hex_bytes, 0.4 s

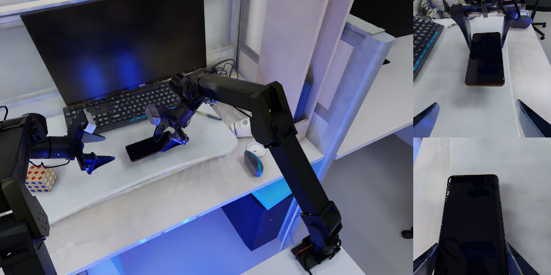R -145 628 590, -64 68 -36, -44 6 90, 72. L -287 585 523, 75 50 44, 51 -1 -86, 87. Camera 688, 0 72 70, 100 0 0

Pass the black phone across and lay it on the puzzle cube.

8048027FF80C7FC7F75DC80C80181E7EC80982C00C
